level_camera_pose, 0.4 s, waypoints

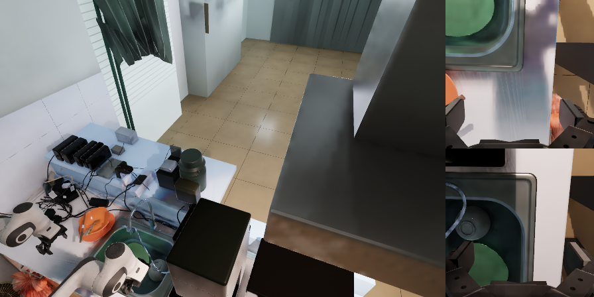R -398 1212 456, 1 100 5, -36 5 -93, 85. L -859 1219 632, 3 100 0, -35 1 -94, 85. Camera 1512, 0 66 75, 100 0 0
R400803364501600505464505407085 L285805408503600500465501406085

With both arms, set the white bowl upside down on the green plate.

R393839376501600507458507410085 L314838413513599491466496406085
